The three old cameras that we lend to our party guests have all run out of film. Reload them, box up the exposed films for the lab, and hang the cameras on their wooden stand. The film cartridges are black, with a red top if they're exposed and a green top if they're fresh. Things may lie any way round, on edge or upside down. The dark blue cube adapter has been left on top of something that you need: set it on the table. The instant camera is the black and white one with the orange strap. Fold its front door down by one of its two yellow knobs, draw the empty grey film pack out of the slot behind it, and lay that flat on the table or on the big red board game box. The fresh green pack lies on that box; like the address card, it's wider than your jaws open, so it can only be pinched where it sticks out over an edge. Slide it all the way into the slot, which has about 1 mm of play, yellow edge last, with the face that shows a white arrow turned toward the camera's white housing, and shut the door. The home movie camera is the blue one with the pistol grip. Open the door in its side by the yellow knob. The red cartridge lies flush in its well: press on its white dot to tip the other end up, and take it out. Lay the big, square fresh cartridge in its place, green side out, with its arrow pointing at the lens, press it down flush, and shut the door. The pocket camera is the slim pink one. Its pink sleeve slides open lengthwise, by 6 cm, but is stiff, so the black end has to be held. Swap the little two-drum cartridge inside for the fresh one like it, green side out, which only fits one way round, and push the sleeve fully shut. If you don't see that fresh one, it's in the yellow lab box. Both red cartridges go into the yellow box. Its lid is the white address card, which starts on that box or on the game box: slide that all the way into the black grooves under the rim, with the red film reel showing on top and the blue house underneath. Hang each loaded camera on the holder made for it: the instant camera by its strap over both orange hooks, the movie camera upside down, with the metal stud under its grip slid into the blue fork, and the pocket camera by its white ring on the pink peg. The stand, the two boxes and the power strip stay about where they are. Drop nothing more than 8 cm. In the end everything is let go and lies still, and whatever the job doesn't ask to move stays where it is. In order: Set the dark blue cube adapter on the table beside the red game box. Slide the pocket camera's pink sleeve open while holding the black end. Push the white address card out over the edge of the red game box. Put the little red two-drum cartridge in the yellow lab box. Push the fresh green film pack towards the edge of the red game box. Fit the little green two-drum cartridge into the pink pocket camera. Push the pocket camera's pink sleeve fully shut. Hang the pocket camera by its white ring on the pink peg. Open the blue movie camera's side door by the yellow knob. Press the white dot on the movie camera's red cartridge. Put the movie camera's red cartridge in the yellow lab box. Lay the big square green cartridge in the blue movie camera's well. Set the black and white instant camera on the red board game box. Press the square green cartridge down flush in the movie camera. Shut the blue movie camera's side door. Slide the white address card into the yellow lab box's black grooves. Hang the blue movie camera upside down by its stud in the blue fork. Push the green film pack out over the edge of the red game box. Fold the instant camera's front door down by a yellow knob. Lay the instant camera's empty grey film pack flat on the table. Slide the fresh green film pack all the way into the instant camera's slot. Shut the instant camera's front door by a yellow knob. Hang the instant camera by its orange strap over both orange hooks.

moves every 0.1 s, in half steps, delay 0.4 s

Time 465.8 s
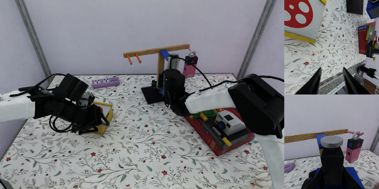C540 R532612423515501599599501485030 L463632357551581528584445506051

R498512499
R498512499
R498512499
R498512499
R498512499
R499510497
R499510494
R501510491
R502510489
R505508489
R509496489
R508480491506504506490
R507468493509504508490
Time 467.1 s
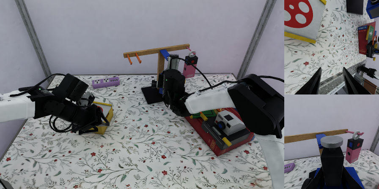C540 R532613423514502599599500486030 L463632357551581528584445506051

R511456493514508511490
R514448492516508515490
R516444494516510515490
R516444494516510515490
R515442495518510516490
